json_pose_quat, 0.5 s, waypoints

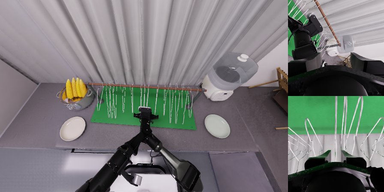R 446 -25 204, 85 -7 -52, 8 100 1, 21. L 218 21 428, 77 -59 -25, 3 -36 93, 60. Camera 150 -9 865, 53 0 -85, 0 -100 0
{"right": {"position": [0.446, -0.025, 0.204], "rotation": [0.487, 0.040, 0.872, -0.015], "gripper": 0.021}, "left": {"position": [0.218, 0.021, 0.428], "rotation": [0.510, 0.749, 0.250, 0.341], "gripper": 0.060}}

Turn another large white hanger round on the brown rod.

{"right": {"position": [0.459, -0.026, 0.171], "rotation": [0.487, 0.042, 0.872, -0.016]}, "left": {"rotation": [0.509, 0.750, 0.249, 0.341]}}
